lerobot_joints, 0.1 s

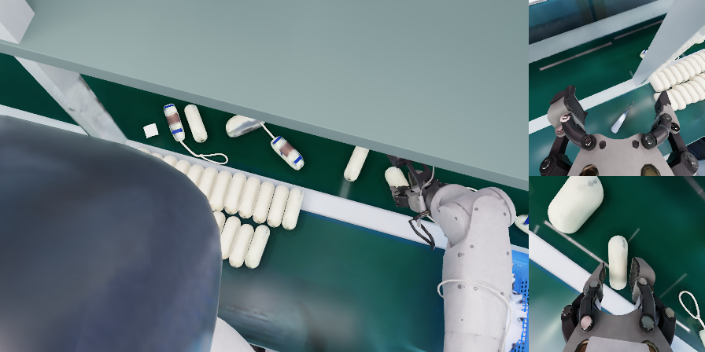R joints -64 -51 72 -76 -53 -34 54, 485 -322 30, 39 33 -86, 64 -77 -1, 42. L joints 101 -68 -136 -112 33 -48 -65, 362 448 232, 77 -31 -57, -37 -93 1, 121. Camera 149 -101 961, 28 8 -96, 27 -96 0
{"right_j1.pos": -63.7, "right_j2.pos": -50.8, "right_j3.pos": 72.3, "right_j4.pos": -75.6, "right_j5.pos": -52.5, "right_j6.pos": -34.1, "right_j7.pos": 54.2, "right_grip.pos": 35, "left_j1.pos": 100.8, "left_j2.pos": -68.1, "left_j3.pos": -135.6, "left_j4.pos": -112.2, "left_j5.pos": 32.9, "left_j6.pos": -47.6, "left_j7.pos": -65.4, "left_grip.pos": 100}

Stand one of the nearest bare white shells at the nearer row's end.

{"right_j1.pos": -63.7, "right_j2.pos": -50.8, "right_j3.pos": 72.3, "right_j4.pos": -75.6, "right_j5.pos": -52.5, "right_j6.pos": -34.1, "right_j7.pos": 54.2, "right_grip.pos": 0, "left_j1.pos": 100.8, "left_j2.pos": -68.1, "left_j3.pos": -135.6, "left_j4.pos": -112.2, "left_j5.pos": 32.9, "left_j6.pos": -47.6, "left_j7.pos": -65.4, "left_grip.pos": 100}
